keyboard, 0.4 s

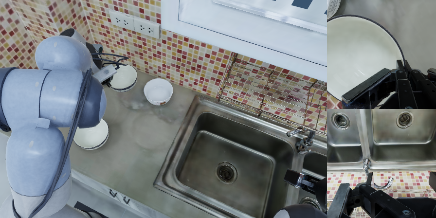R 366 583 142, 18 90 40, -91 0 42, 88. L -263 867 680, 22 97 12, -83 25 -49, 5. Camera 962, 0 85 53, 100 0 0

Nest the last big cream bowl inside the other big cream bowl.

L> a50 r36 s92 e25 j1 x5
